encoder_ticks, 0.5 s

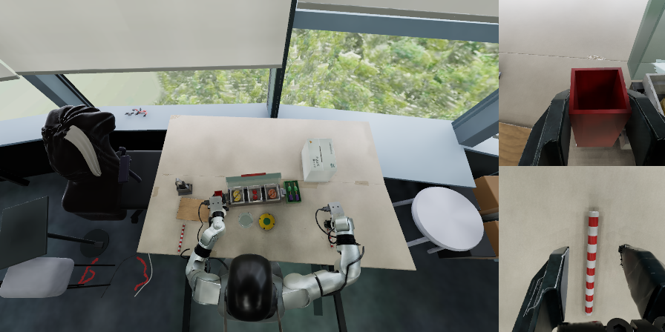R joints -50 -81 40 19 56 73 31, 256 -345 47, 19 3 -98, 13 -99 -1, 39. L joints -22 29 -11 -23 -50 43 48, 367 161 78, 93 12 -36, 13 -99 0, 34. Camera 62 0 1050, 43 2 -90, 3 -100 -1
1478,1132,2505,2264,2685,2876,2400,39,1792,2380,1927,1784,1476,2542,2595,34

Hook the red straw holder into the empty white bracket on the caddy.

1478,1132,2505,2264,2685,2876,2400,40,1808,2375,1906,1821,1512,2493,2562,23
